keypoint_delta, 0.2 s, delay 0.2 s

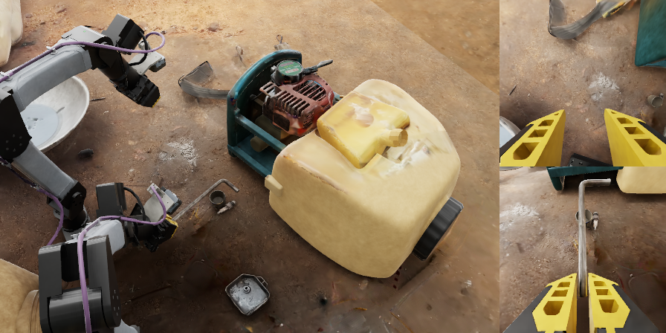R -193 923 517, 52 68 51, 69 0 -72, 10. L -268 788 812, 25 91 32, 78 1 -63, 47. Camera 986, 0 80 60, 100 0 0

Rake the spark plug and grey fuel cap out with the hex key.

R542504450501512482487511497 L500500500
